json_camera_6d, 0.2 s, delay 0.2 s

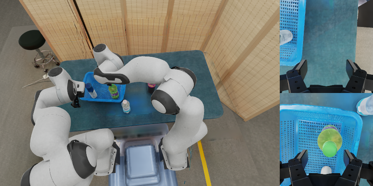R -210 -90 1102, 1 45 89, 4 89 -45, 60. L -403 54 1027, 1 48 88, 8 87 -48, 64. Camera 1162, -2 -48 -88
{"right": {"position": [-0.210, -0.090, 1.102], "rotation": [0.999, -0.038, 0.013, 0.040, 0.890, -0.454], "gripper": 0.060}, "left": {"position": [-0.403, 0.054, 1.027], "rotation": [0.997, -0.073, 0.026, 0.077, 0.874, -0.480], "gripper": 0.064}}

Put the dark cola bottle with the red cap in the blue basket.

{"right": {"position": [-0.134, -0.109, 1.076], "rotation": [0.999, -0.045, 0.008, 0.043, 0.877, -0.478], "gripper": 0.060}, "left": {"position": [-0.402, 0.054, 1.027], "rotation": [0.997, -0.076, 0.028, 0.080, 0.873, -0.480], "gripper": 0.064}}
